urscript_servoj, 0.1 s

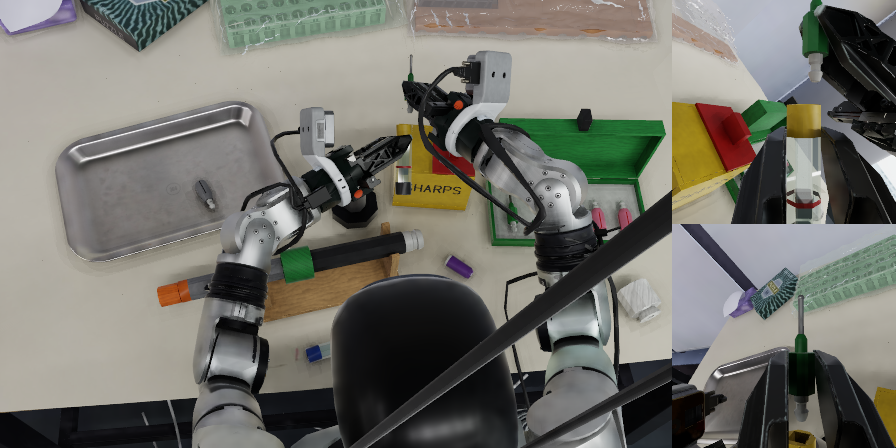R joints -57 -27 -4 9 79 50 -21, 446 -77 225, 86 48 -20, 30 -77 -56, 13. L joints -58 15 -11 28 -74 42 -19, 400 -57 183, 47 -88 5, -57 -26 78, 18. Camera -104 74 908, 48 -5 -87, -11 -99 0
servoj([-0.9994, -0.4635, -0.0617, 0.1567, 1.3717, 0.8752, -0.3587]) # right
rq_move(213) # right
servoj([-1.0095, 0.2664, -0.1877, 0.4951, -1.2927, 0.7361, -0.3309]) # left
rq_move(199) # left

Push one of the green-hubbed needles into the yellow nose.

servoj([-0.9984, -0.4608, -0.0574, 0.1584, 1.3651, 0.8728, -0.3552]) # right
rq_move(255) # right
servoj([-1.0162, 0.2623, -0.2025, 0.4970, -1.2910, 0.7294, -0.3513]) # left
rq_move(255) # left
